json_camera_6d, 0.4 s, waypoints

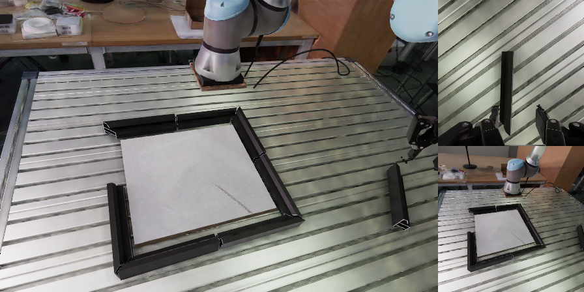R 425 28 557, -13 69 72, -94 -31 14, 48. Camera 494, 13 -68 -72
{"arm": {"position": [0.425, 0.028, 0.557], "rotation": [-0.317, 0.657, -0.684, -0.940, -0.313, 0.135], "gripper": 0.048}}

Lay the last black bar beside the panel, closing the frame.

{"arm": {"position": [0.421, 0.102, 0.616], "rotation": [-0.351, 0.651, -0.673, -0.928, -0.338, 0.157], "gripper": 0.048}}
